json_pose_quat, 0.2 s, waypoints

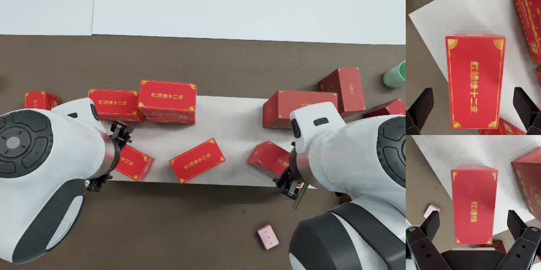R 489 -186 308, 0 0 -100, 87 -49 0, 88. L 500 189 273, 0 0 -100, 89 -45 0, 88. Camera 473 13 876, 14 -3 -99, 1 -100 3
{"right": {"position": [0.489, -0.186, 0.308], "rotation": [0.001, -0.863, -0.505, -0.001], "gripper": 0.088}, "left": {"position": [0.500, 0.189, 0.273], "rotation": [0.002, 0.850, 0.526, 0.001], "gripper": 0.088}}

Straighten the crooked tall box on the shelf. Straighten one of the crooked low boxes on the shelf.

{"right": {"position": [0.490, -0.186, 0.296], "rotation": [0.001, -0.863, -0.504, -0.001]}, "left": {"position": [0.502, 0.188, 0.258], "rotation": [0.001, 0.851, 0.526, -0.001]}}
